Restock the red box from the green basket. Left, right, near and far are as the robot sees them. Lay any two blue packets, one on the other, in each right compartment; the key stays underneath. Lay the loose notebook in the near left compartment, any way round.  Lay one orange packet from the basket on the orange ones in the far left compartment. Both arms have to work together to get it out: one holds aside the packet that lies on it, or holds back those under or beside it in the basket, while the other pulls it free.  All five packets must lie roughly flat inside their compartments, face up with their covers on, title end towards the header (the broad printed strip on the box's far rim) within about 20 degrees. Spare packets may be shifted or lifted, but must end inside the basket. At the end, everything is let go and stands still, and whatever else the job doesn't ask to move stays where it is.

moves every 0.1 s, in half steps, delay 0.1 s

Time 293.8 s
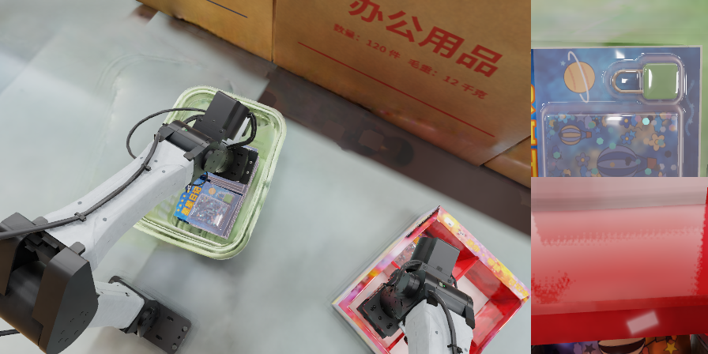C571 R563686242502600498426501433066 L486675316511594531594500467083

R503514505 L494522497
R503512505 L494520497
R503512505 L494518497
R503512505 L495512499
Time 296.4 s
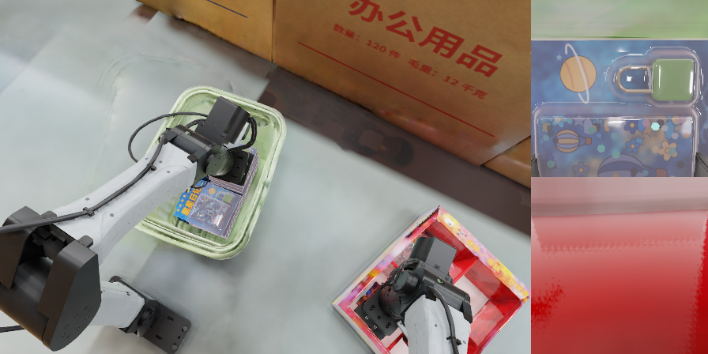C571 R562687241501600495427497432074 L485678315510595531595501468068

R500410481487482494500 L486466480491502505490
R489400497495480491500 L487440478495502503490
R479398508498480492500 L491416477503506501490
R460406526502470492509 L490400476510506497490
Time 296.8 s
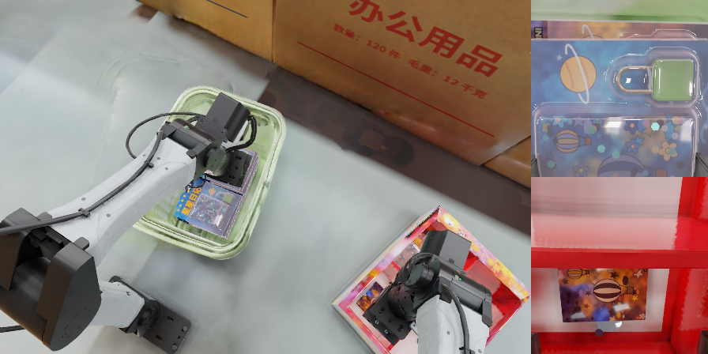C571 R562673241504600492433497426074 L483674312506597524595502468068

R449412539506464490509 L487388475515508494490
R443428545507458489505 L486394473515508494490
R443440550509458488500 L485406471516510495490
R461458537507468489500 L491430477512508497490
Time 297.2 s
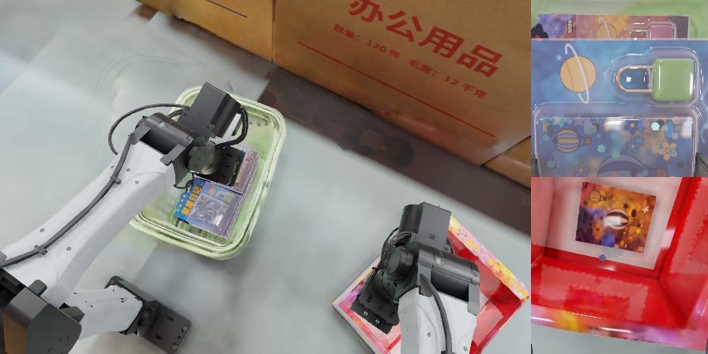C571 R554663249507600497448501415082 L481661309508595529595502467068

R462464538508466486500 L489430474514510496490
R459464545508462486500 L489424474515510494490
R469472537506470487500 L492434482515508494490
R466472541506466487500 L489430481518508492490
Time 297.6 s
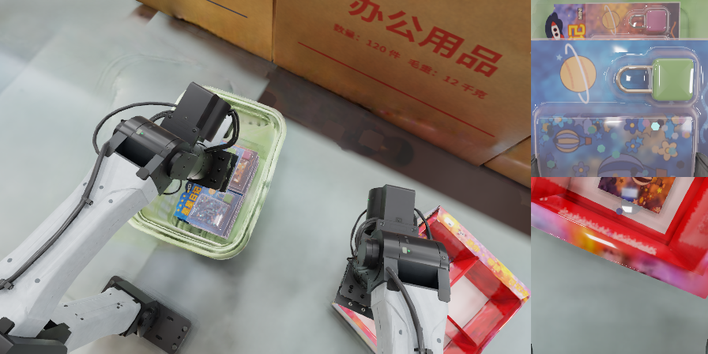C571 R547658255511599503465506406082 L479653305509595531594502465068

R464474542504464486500 L487432478518510492490
R453468551504454484500 L482430469520510491490
R446462558506450483500 L481426465522512487490
R448462554506450483500 L482432462524514486490
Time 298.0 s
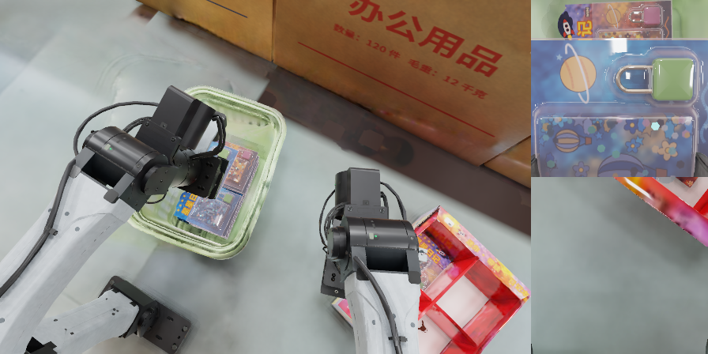C571 R538653263514599508489510401082 L476644299513592537593502463068

R452462552506452483500 L481442460521516485490
R452460552506452483500 L479458461520516486490
R450460553505450481500 L478474459517516485490
R449458556507450480500 L480486458517516485490
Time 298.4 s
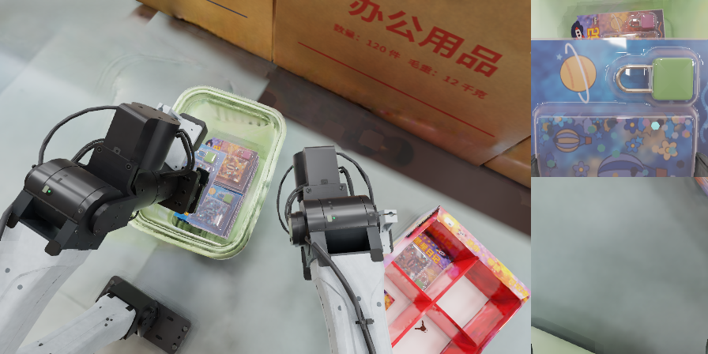C571 R528647271516598515514513402082 L471636293519587545591501459068

R446460555507450480500 L483488459517516485490
R446460555507450480500 L485490463519518484490
R445460556508450482500 L487492466517518485490
R440464556508450482500 L491498468517518485490
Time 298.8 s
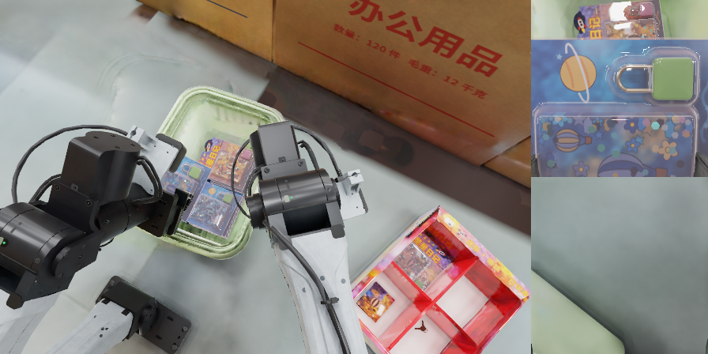C571 R519641280518596522540514409082 L465636287525583550590499457068

R439468557509450481500 L493500469514518485490
R459480541507464484500 L502498480513518487490
R457482542507466484500 L506498483513518487490
R451482547509464483500 L508500482513518487490
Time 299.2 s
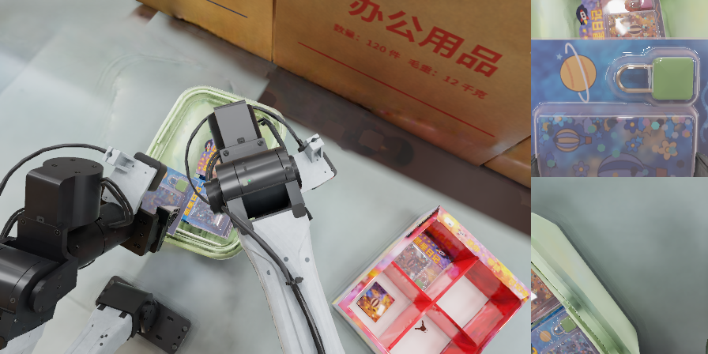C571 R511638286517595528557513419082 L462637283529580552589497455068

R457482542511470487500 L506500487513514490490
R449486544511466487500 L505496485514516489490
R449486547511464487500 L505494485516516488490
R439484562515462486500 L503498485516514488490
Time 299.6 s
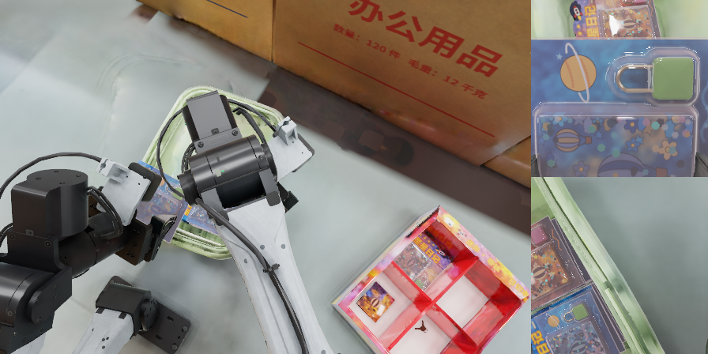C571 R504636291516593532570512430082 L460638280532579553588495454068

R432492561515460486500 L506498483516518488490
R437500558515462486500 L506496490515514491490
R441502558516464488500 L500496496515508491490
R447510559517466490500 L506494499515510494490
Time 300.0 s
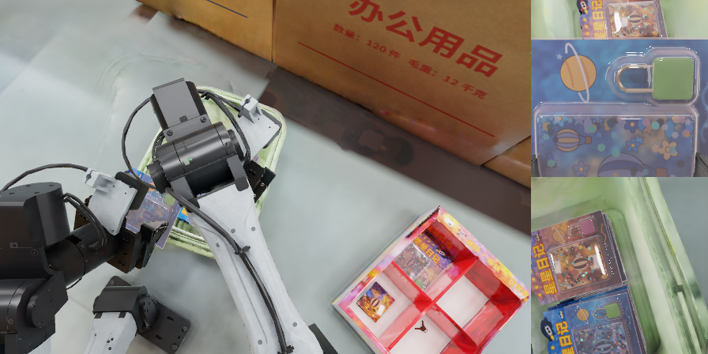C571 R493636299513591539584510447082 L457640278533577555589493455068

R448514561519468493500 L512490500515510494490
R452524556518472494500 L517488501514514496490
R454534553515474494500 L517488501514512496490
R463528543513482495500 L515490503513510495490
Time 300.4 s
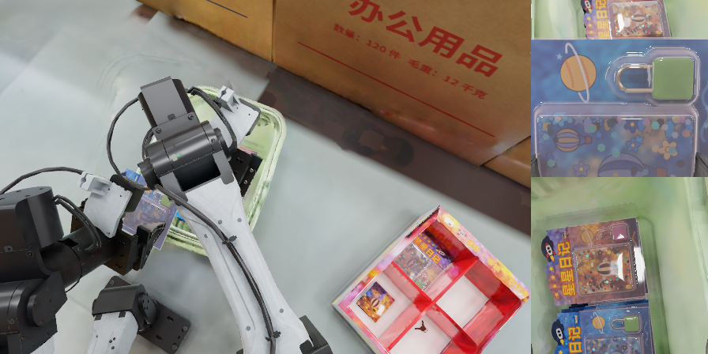C571 R488640305511590543591509460082 L456640277533576556589493456068

R465528539512486497500 L516490504513510495490
R468528535512488497500 L513488506511508496490
R473528532511490498500 L508490509511506498490
R473522530511490498500 L505492509509504499490
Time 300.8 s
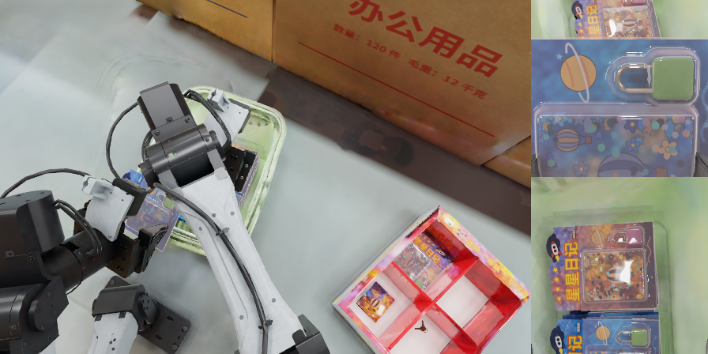C571 R486645307510589544594506466082 L458639277537573557588493452068

R475516529512492500500 L501494506
R476516526512492500500
R477514523510494501500
R477512520510494501500
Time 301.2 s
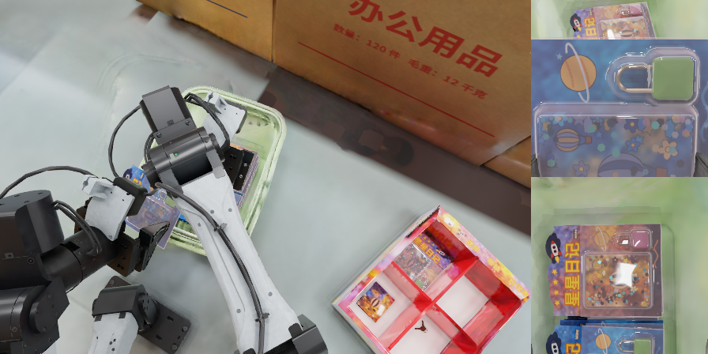C571 R486648308510589544595505468082 L458639278538572559587494451068

R478508518510496501500
R480512514507496500500
R480506514507496500500
R481500516508498502500
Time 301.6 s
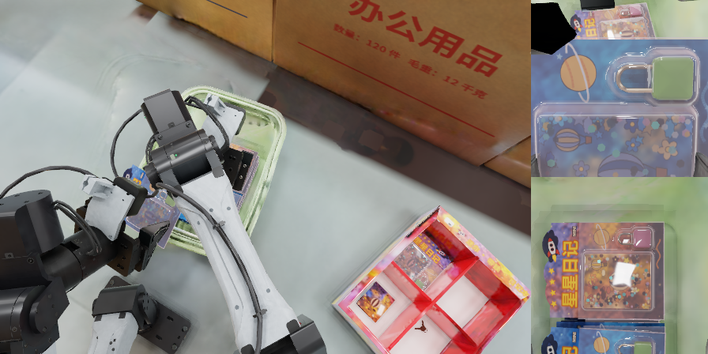C571 R485650309510589544595505470082 L458639278538571559587495451068

R481500516508498502500
R481500516508498502500
R481500516508498502500
R481498516508498502500
R483500515508498502500
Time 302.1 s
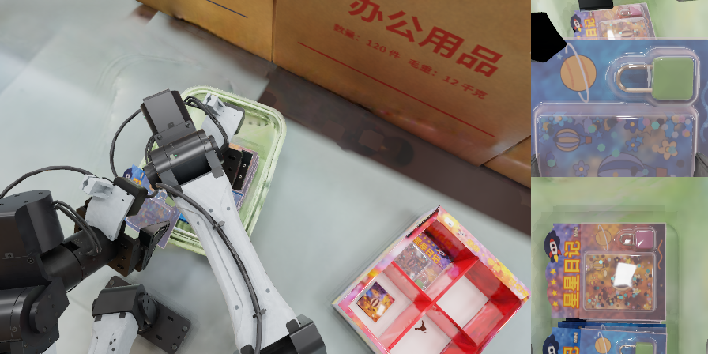C571 R485650309509589545595505470082 L458639278538571559587495451068

R490500511505500501500
R497500506
R502502503
R503504501
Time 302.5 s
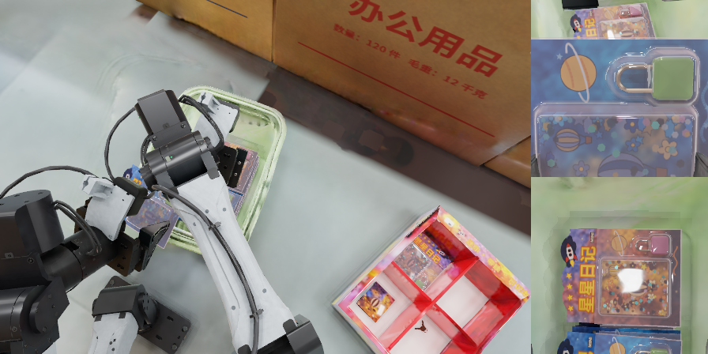C571 R482649311508588548595508471082 L458639278538572559587494451068

R504504500
hold
hold
hold
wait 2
